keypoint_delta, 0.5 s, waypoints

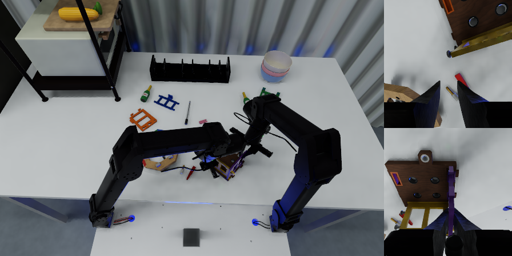R 199 766 387, -25 92 -31, 75 -2 -66, 6. L 42 770 380, -17 94 29, 40 34 -85, 23. Camera 853, 1 83 56, 100 -1 0

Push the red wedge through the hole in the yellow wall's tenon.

R500500500504500497495500504 L453524532558499448526529413
